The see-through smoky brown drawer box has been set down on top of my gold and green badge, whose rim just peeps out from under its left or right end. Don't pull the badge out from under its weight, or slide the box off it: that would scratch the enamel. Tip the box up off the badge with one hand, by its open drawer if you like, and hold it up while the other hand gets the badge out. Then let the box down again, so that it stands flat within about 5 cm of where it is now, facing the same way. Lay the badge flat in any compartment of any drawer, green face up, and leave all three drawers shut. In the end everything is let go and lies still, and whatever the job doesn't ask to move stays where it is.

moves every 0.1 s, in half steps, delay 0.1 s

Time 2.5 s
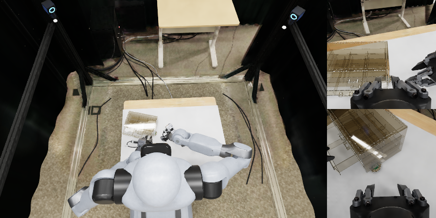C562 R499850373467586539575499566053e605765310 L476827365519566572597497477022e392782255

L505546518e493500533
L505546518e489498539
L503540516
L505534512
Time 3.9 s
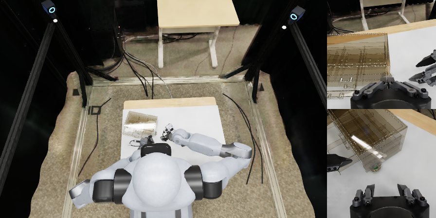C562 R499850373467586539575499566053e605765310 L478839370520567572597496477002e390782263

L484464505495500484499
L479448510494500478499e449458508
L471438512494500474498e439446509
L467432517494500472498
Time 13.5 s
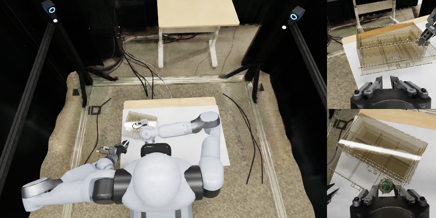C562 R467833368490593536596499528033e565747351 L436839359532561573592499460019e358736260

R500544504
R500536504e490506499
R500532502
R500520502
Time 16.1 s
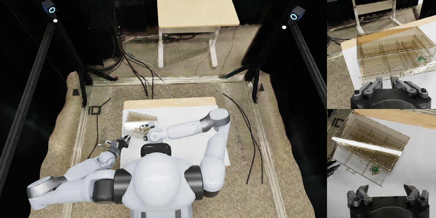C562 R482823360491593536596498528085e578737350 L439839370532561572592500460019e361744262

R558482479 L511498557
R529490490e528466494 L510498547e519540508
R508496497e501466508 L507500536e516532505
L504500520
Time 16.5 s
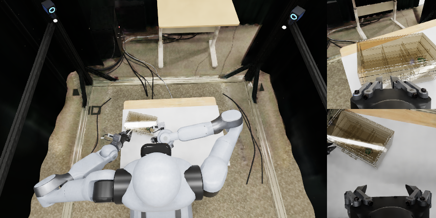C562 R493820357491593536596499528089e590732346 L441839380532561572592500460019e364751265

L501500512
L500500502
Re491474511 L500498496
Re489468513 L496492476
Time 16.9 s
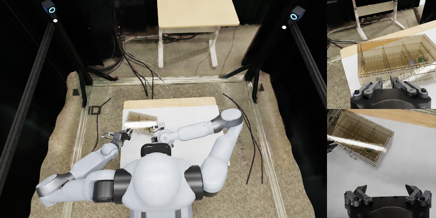C562 R493820357491593536596499528089e589729347 L441839382532561573592500460019e365752265

R500498504 L492486456
L485476445498500500540
L477464444498500500540
Re493480507 L470452448500500498540
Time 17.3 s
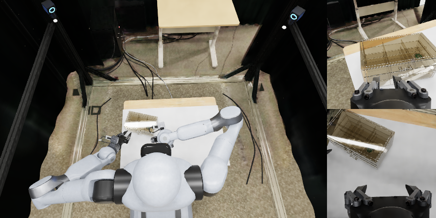C562 R493820357491593536596499528089e588725349 L437835374531561573592500461040e361743263

Re491476509 L464446451500500498540
R502498504 L469456460498500500529
L479468470498502500516
L495484482
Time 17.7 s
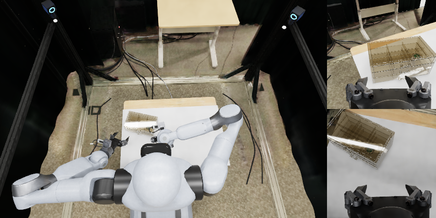C562 R493820357491593536596499528089e587723350 L430825366531561573592500461087e356724263

L501498492
L506500496
L504500496
L504502496
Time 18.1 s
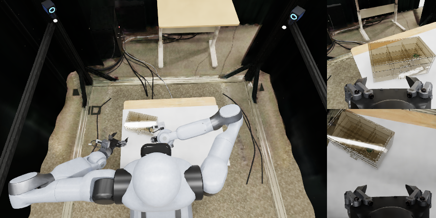C562 R493820357491593536596499528089e587723350 L429824365531561573592500461089e355719263

L504502496
L504502496
L504502498
L504500498
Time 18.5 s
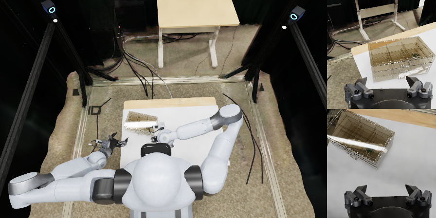C562 R493820357491593536596499528089e587723350 L429824365531561573592500461089e355719263

L502500498
hold
hold
hold
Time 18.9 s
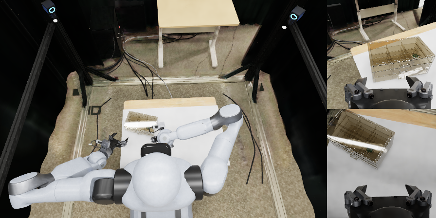C562 R493820357491593536596499528089e587723350 L429824365532561573592500461089e355719263

hold
hold
hold
hold
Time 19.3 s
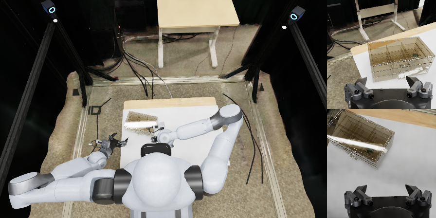C562 R493820357491593536596499528089e587723350 L429824365532561573592499461089e355719263

done
